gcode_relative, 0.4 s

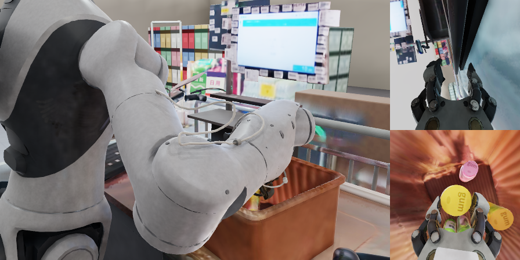R 287 -301 113, 25 51 -82, 90 -44 0, 70. L 270 462 61, 64 -74 -21, -7 22 -97, 56. Camera -317 -750 483, 66 70 -27, 72 -69 -1

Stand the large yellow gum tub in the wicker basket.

T1 G91 G1 X0.0 Y-0.7 Z-17.8 A0.4 B-0.5 C-0.2 S29.5
T2 G91 G1 X-0.3 Y-0.5 Z-0.1 A0.0 B0.0 C0.0 S55.2
